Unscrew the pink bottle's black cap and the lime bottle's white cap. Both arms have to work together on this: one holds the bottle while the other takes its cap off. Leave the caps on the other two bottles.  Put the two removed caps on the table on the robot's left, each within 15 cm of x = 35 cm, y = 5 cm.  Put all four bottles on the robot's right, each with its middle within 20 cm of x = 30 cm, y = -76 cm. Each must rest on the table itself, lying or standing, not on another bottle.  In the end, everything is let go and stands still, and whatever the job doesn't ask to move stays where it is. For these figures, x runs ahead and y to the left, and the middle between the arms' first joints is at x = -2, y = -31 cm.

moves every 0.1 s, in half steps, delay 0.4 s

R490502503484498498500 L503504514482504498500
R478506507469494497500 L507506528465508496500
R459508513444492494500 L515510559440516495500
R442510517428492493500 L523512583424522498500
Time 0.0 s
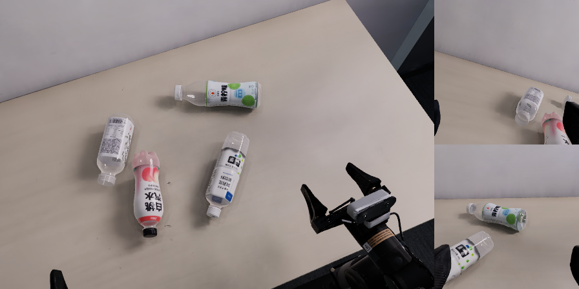C564 R555687325454517587589506545100 L421681274473509596590466528099

R426514522418500491500 L529518613413530504500
R416520524412508489500 L533526630412536508500
R410528529414522485500 L539532642417538510500
R409532532416530480500 L542538646426538509500
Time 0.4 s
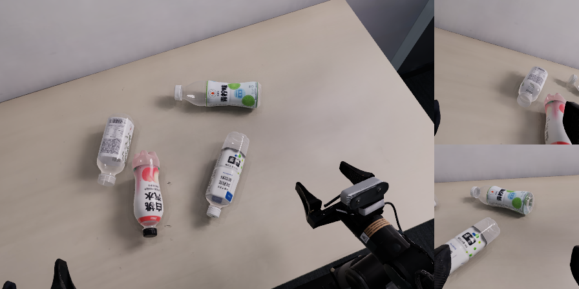C564 R551689327453536580588513546100 L422683281478532592590469532099

R402540530420542479500 L542542646437536509500
R400546529425550477500 L540546645443536509500
R405550527435556474500 L543544644453536506500
R414548526446558474500 L543546642459536506500
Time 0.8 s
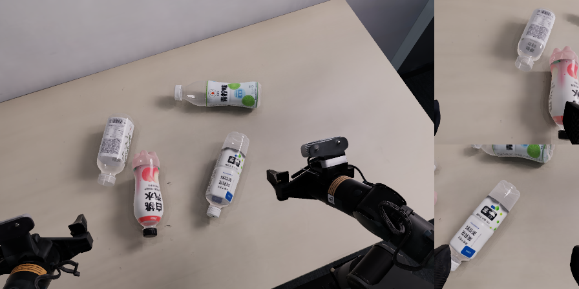C564 R536692331460573555591527531100 L427687303491573568596488525099

R434538516461546479500 L541546630469534503500
R453530510474536484500 L540544622473532503500
R478518502485522488500 L532534593482526502500
R492510497492510493500 L527526565487520500500
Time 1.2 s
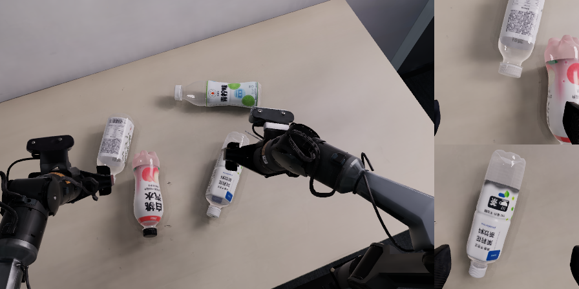C564 R519700337482595527598520494100 L433696330498591542600498509099

R500506494495504496500 L518512532494512500500
R502504494 L513502511496508499500
R501502496 L513498500
R501502496 L511496500
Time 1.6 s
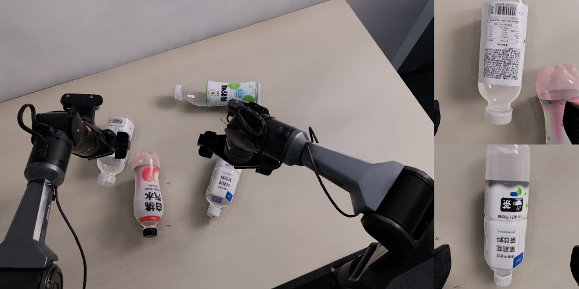C564 R511704339494598516596511473100 L437704350502596529600500493099

R501502498 L511498500
L509498499
L509498499
L505498498
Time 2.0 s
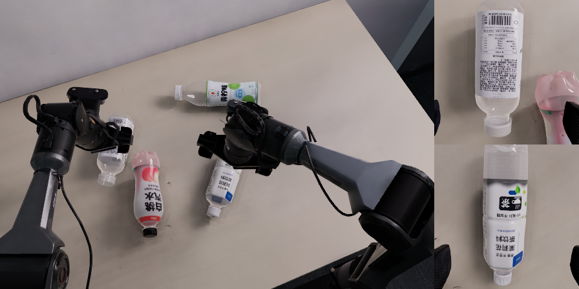C564 R511704339494599515596510473100 L438705353503596528600500490099

hold
hold
hold
hold
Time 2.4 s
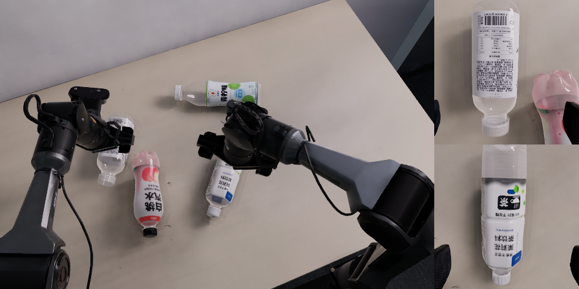C564 R511704339495599515596509473100 L439705353504596527599499489099

R494526515498502495500 L497512520
R490548528493502489500 L494524540
R487584542492502486500 L492546563500498500500
R488608551492504486500 L489564575
R497614544495504492500 L493584566
R499610538 L495598549
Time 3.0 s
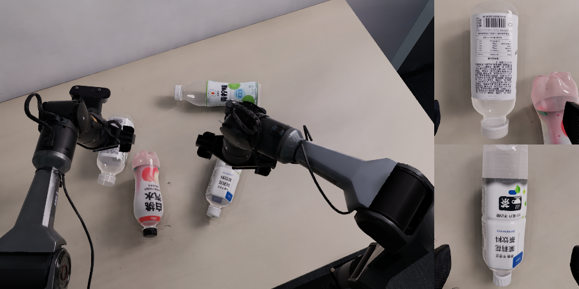C564 R510706340497599514596507472100 L439706354504596527599499488099

R501582526 L495592537
R504564518 L496580535
R506536513 L497554531506498500500
R507518511 L498538527506498500500
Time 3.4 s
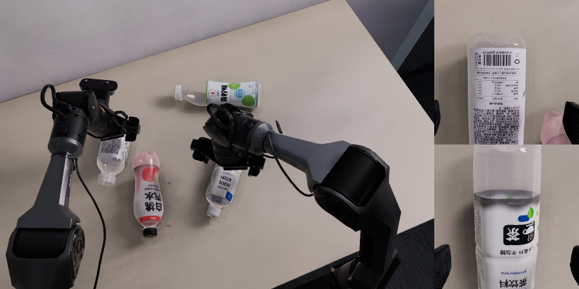C564 R508726345505600506595497470100 L439720365504597525599499488099

R509508510 L499516521506498500500
R509504510 L499504515506498500500
R510504508 L498496512
R506502507 L498496510
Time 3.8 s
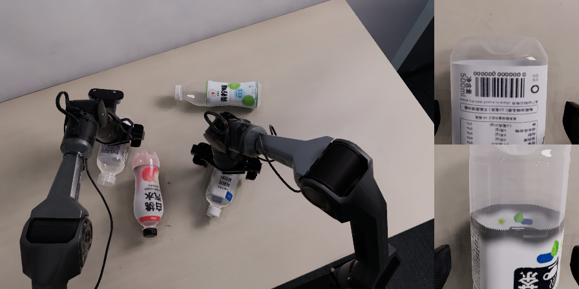C564 R508733346504600507595498470100 L439732368504597524599499489099

R503502503 L497496509
L497496508
L498496506
L499498504
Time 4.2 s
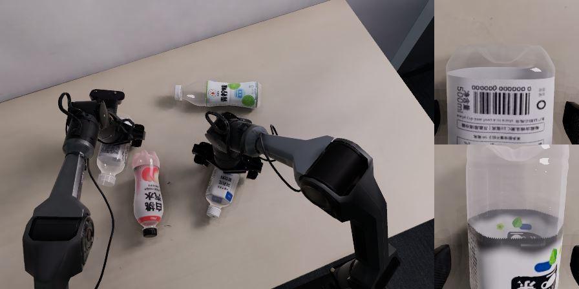C564 R509734347504600508595498470100 L439734369504597525599499489099

hold
hold
hold
R500500500500500500460 L498500499500498500460
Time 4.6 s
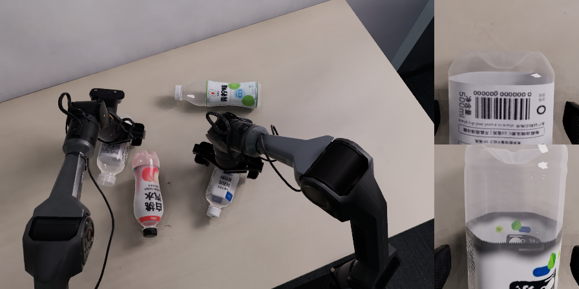C564 R509734347504600508595498470100 L439734370504596527599499489099

R500500500500500500460 L498500499500498500460
R500500500500500500460 L498500499498500499460
R500500500500500500460 L498500499498500499460
R500498500500500500460 L501500498499500502460
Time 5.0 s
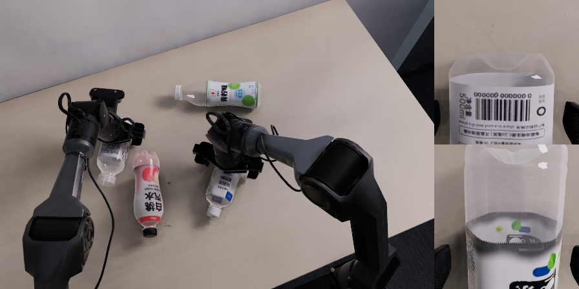C564 R509734347504600508595498470092 L439734370504596527599499489092

R500500500500500500460 L501500498497500501460
R500500500500500500460 L499500497498500499460
R500470500503498503490 L501474498504500500490
R500440500505498504490 L500448500513500500490
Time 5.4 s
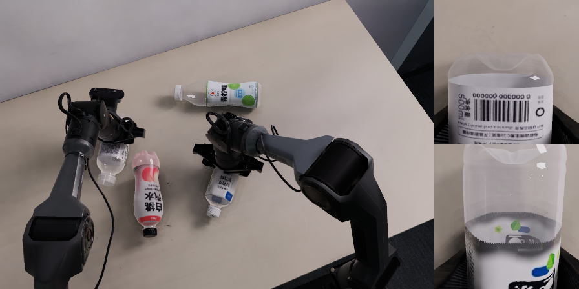C564 R509734347504600508595498470062 L439733370504596527599499489062

R509394503506496507490 L510406497522498499490
R519360507507494509490 L520372499532498499490
R558366522504486506490 L555374484529498498490
R594386533501480503490 L588392469520500497490
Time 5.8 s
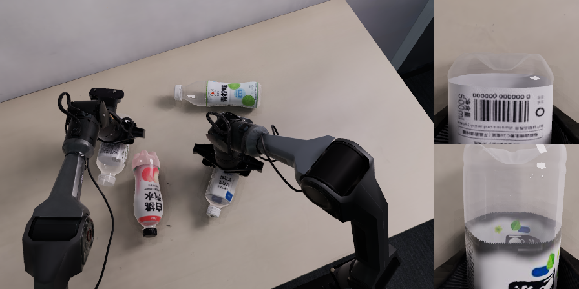C564 R509732347503599510595500470062 L439731369504596527599499490062

R630430542496476499490 L620432453505502498490
R645462545495474496490 L634464443494504498490
R650484545495474496490 L637484436490504498490
R650494543495474496490 L633492428485504499490
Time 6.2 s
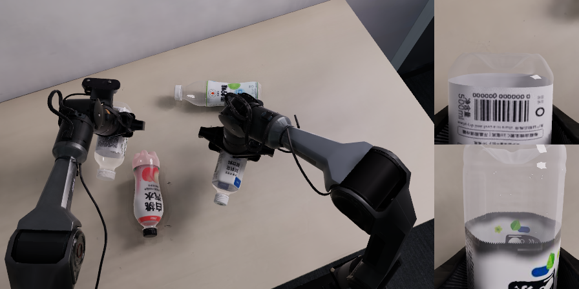C564 R514713351499599514597505475061 L443714368504592539600499491062

R648494544497474497490 L631494429487504501490
R647492546498474499490 L628496430489504502490
R647490548501472498490 L617518439492502504490
R645488552503472499490 L604540449494502504490
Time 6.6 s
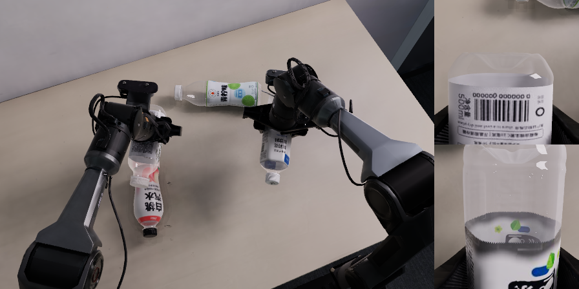C564 R542707361499599512599502488061 L469706358507593537599497488062

R644490555505470498490 L565576469494500504490
R644492555505468498490 L530608483492498505490
R644494555508464496490 L503614497493496506490
R644494555511462493490 L494602504496496505490
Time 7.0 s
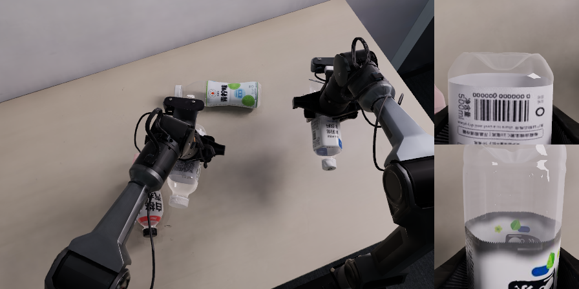C564 R569706370500599512600500502061 L491708347507595532599498485062

R636516553507460494490 L498574506
R628536552505460493490 L500552504
R585572536496470500490 L500530504
R545598523490480505490 L499516504
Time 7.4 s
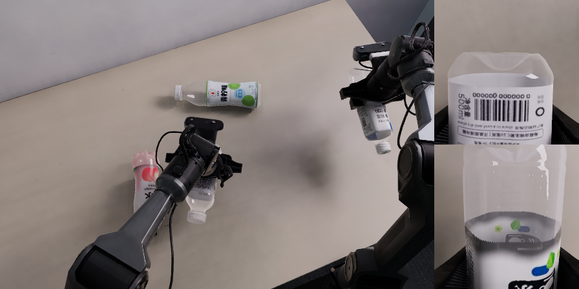C564 R595706379500599516598497519061 L494725344504596526599500486062

R515604516486490508490 L499508502
R498598516488494508490 L499506502
R494570515495496507490 L498506499
R494546515 L498506499
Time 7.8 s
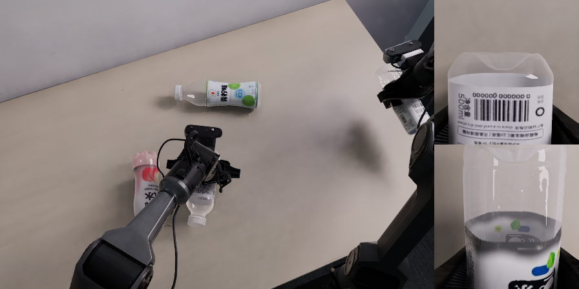C564 R612715384499599514594496535061 L494731344503596527599500487062

R496520516 L497506501
R496506511
R495502507
R493500506
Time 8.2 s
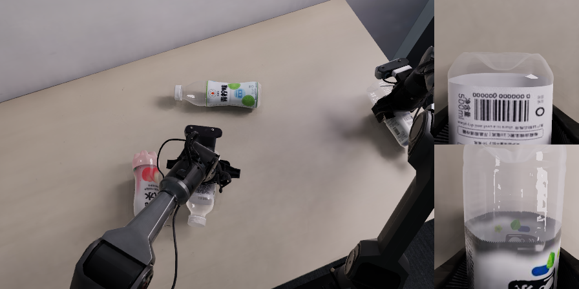C564 R613732384495600505592502538061 L494731344503596527599500487062

R494500504
R494500504
R496500505
R497500503
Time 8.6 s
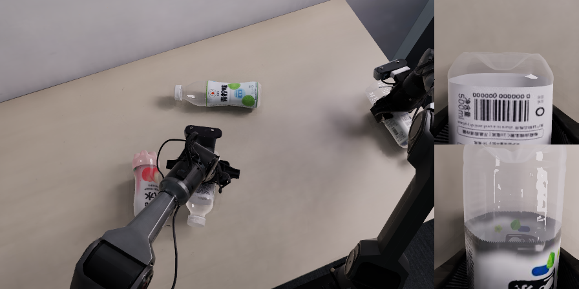C564 R613733385496600506592502538061 L494731345503596528599501487062

hold
hold
hold
R500500500500500500522 L503500499500502500525
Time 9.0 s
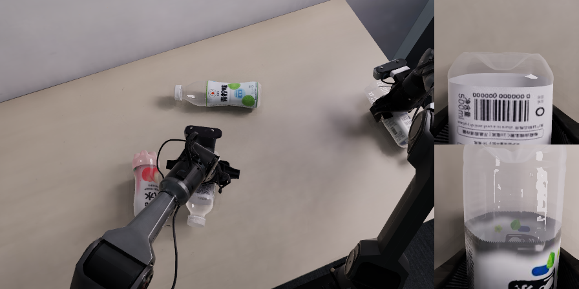C564 R613733385495600507592503538061 L494731345503596527599501487062

R499500502500500500522 L500500500500500500525
R499500502500500500518 L500500500500500500520
hold
hold
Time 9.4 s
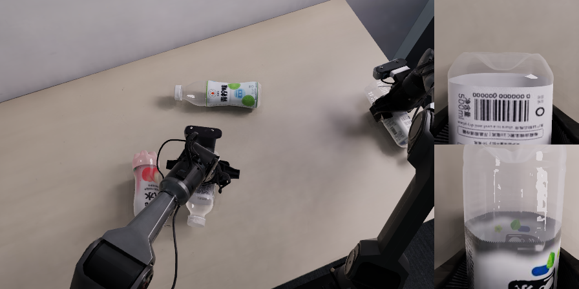C564 R612733385494600507592503538063 L494731345503596527599501487064

hold
hold
R500472500503500497500 L500470500
R502444501508500496500 L500442500
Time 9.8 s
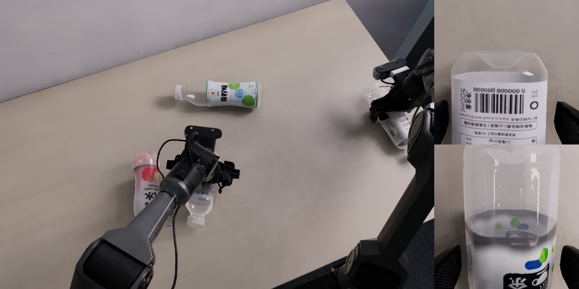C564 R612733385494600507592503538082 L494731345503596527599501487085

R495402502513500494500 L492396493501508498500
R487368501518498492500 L485356488502512494500
R448370498515484493500 L461346468502530490500
R411382499514472492500 L437352451497542484500
R375424498507458494500 L411380431501554479500
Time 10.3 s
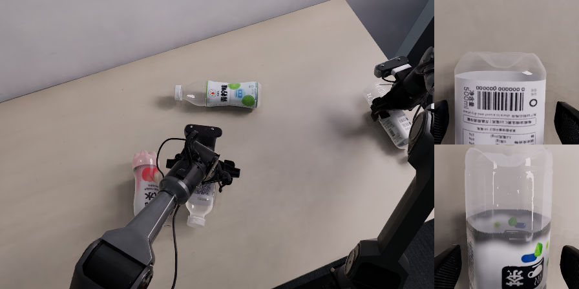C564 R613729386495599510592501538082 L494728344503596527599501486085

R355460495500450494500 L395404416505560476500
R347484492496446494500 L392418411517558477500
R346494490496444492500 L395418414531556473500
R348494491498444493500 L396416419547546477500
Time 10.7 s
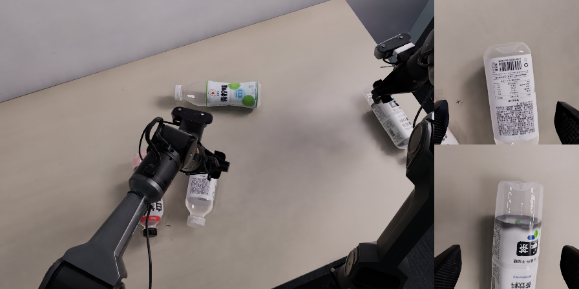C564 R601707389497598521587492548082 L485702338515595526594494466085

R350492491501444492500 L397412421559538479500
R352492492503446492500 L403416428568526489500
R352490496505446493500 L409420434573516497500
R353492499507448494500 L431436451563508504500
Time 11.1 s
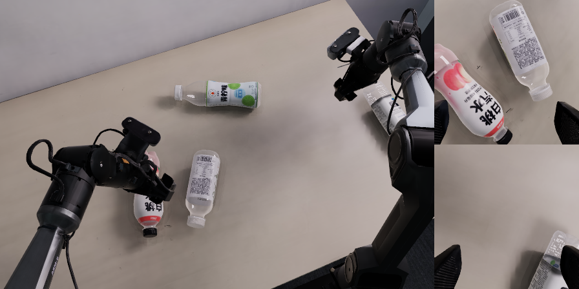C564 R577706390494598520571491570082 L468690324534590527580487441085

R351496498507448494500 L449450466551502506500
R351498498509450493500 L474468484529500502500
R353496499511452493500 L491480495515500499500
R363496501512456496500 L498488499507498498500
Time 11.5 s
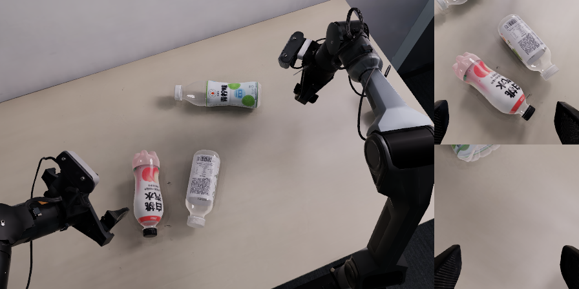C564 R551704390489597520546487588082 L451677311544574551570506429085

R374496500511462498500 L502490501
R406498499510472497500 L502492501
R430498498508478496500 L502492501
R467498498505488498500 L502494501
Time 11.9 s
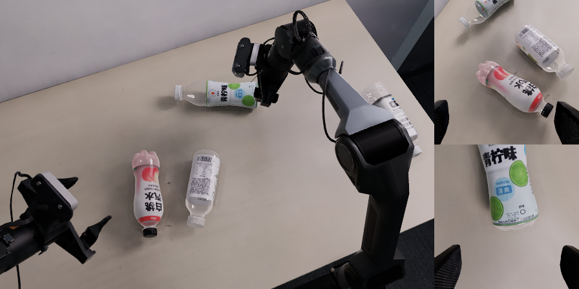C564 R521704390484596523516480597082 L446673308543566562569520431085

R490498498503494497500 L502494501
hold
hold
hold
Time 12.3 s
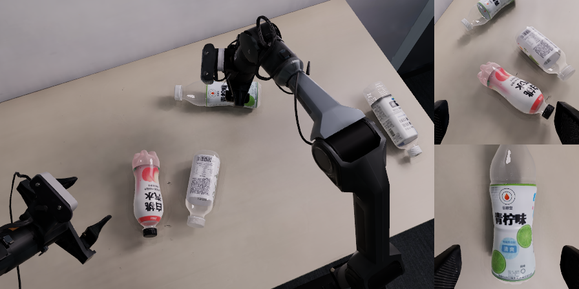C564 R508704390480595525504475597082 L446672308543565563570520431085

hold
hold
hold
hold
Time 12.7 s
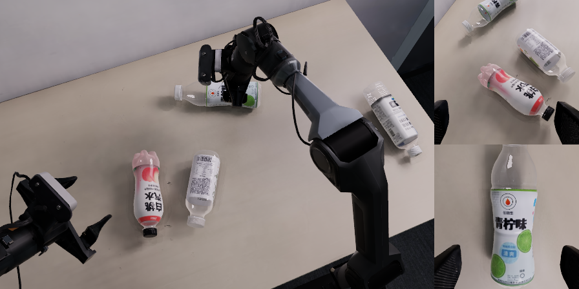C564 R507704390480595525502475597082 L446672308543565563570520432085

hold
hold
R500524511495500496516
R504550523491502495516
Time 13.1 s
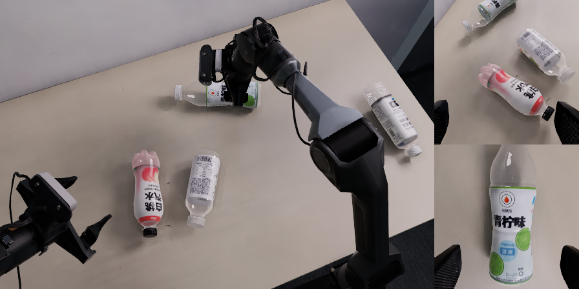C564 R507704391481595526502474597082 L446672308543564563570520432085

R506588534488502493508
R509618540485504490500
R507620539488504493500
R501612532492504497500
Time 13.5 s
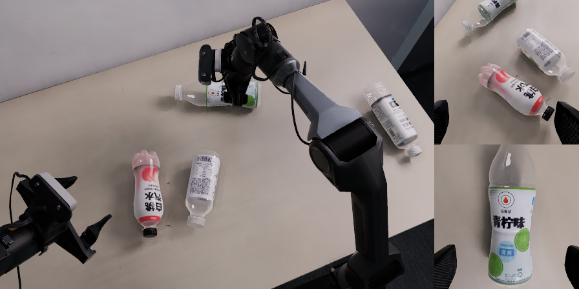C564 R507705392481595525501475597094 L446672308543564563570520432085

R497584526
R493558525
R495528519
R499510515
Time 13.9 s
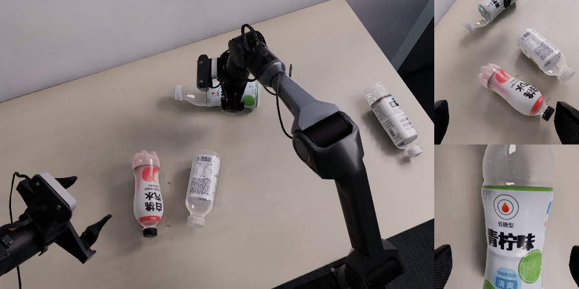C564 R507723396486598518501482598098 L446672308543564563570520432085

R501500513
R500500511
R502500511
R503500510
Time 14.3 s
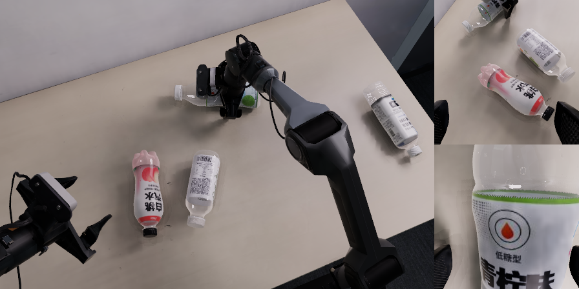C564 R506733398487598517501483599098 L446672308543564563570520432085

R504500508
R502502505
hold
hold
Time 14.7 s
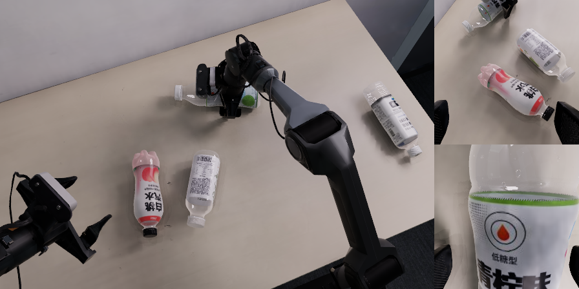C564 R506733398487598517501483598098 L446672308543564563570520432085

hold
hold
hold
R500500500500500500460 L506500502500504496487
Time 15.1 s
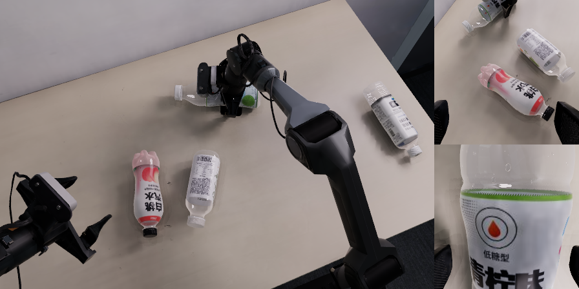C564 R507733399486597518502482598098 L446672308543564563570520432085

R500500500500500500460 L513500505500506494487
R498500499500500500460 L520500510501508492493
R500500500500500500460 L526504512500508489500
R500470500504500501460 L530504516499510487500
R498440499505500504460 L539504516499512485500
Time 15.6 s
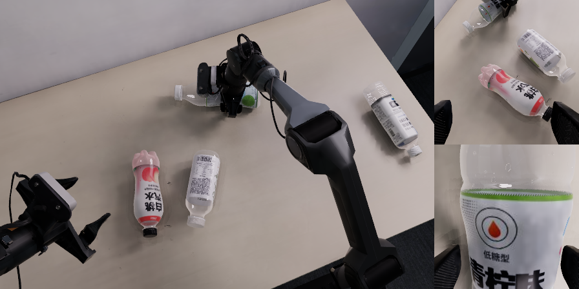C564 R507733399487597518502482598064 L447671308544563564570520432073

R497394486510494508460 L544504519498514482500
R496358471510490512490 L548504520499516480500
R488362427502476518490 L548502520499516480500
R482382387494462521490 L548502520501514481500
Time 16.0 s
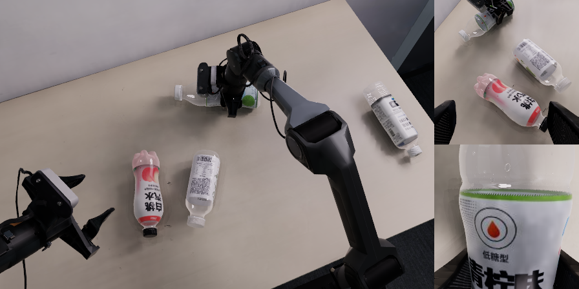C564 R506732400486597519502481598058 L450671310550560562569516429073

R476424351485450524490 L546502519500514483500
R474450335482444525490 L544502519500512483500
R470464327485444529490 L539502516499512485500
R466464327490446533490 L536500513500510487500
